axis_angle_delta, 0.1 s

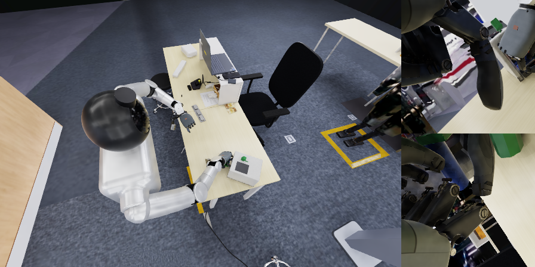R 494 -109 19, 34 -48 -81, 61 77 -20, 32, tips 22 90 50, 6 148 132, -22 87 78, -43 102 82, -63 120 75. L 327 215 106, 36 -22 -91, -3 97 -25, 39, tips 20 -58 60, 15 -142 139, -18 -101 59, -38 -117 63, -56 -130 67. Camera 177 -462 1081, 19 52 -83, 94 -34 0

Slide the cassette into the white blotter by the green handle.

right position: -0.8 0.5 1.1; rotation: -0.29 0.73 0.62 0.2; gripper: 4.0; thumb: 0.0 0.1 0.0; little: 0.0 0.0 0.0
left position: 0.0 0.0 0.0; gripper: 4.4; thumb: 0.0 0.0 0.0; index: 0.0 0.0 0.0
